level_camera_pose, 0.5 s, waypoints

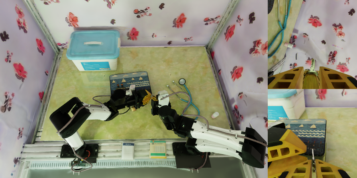R 110 790 390, -33 32 89, 95 9 31, 2. L 83 795 406, 94 11 33, -1 -94 34, 19. Camera 960, 0 87 49, 100 0 0
R527698347467532589595509531002 L521699351594511533499406534019

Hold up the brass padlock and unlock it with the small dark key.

R529698347464532588593511535000 L513700348586532540522406528038
